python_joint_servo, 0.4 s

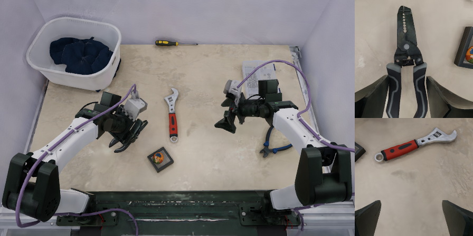R joints 5 83 52 -20 -54 -45, 318 -150 137, 29 84 -46, 94 -33 -1, 87. L joints -18 78 48 -31 15 22, 269 182 77, 36 -39 -85, -70 -71 3, 52. Camera -162 15 962, 49 -1 -87, -1 -100 1
right.servo_j([0.095, 1.453, 0.908, -0.348, -0.942, -0.781])
right.gripper.move(0.087)
left.servo_j([-0.321, 1.353, 0.837, -0.548, 0.258, 0.377])
left.gripper.move(0.052)

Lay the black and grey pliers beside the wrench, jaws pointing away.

right.gripper.move(0.088)
left.servo_j([-0.421, 1.735, 1.157, -0.392, -0.197, -0.283])
left.gripper.move(0.012)
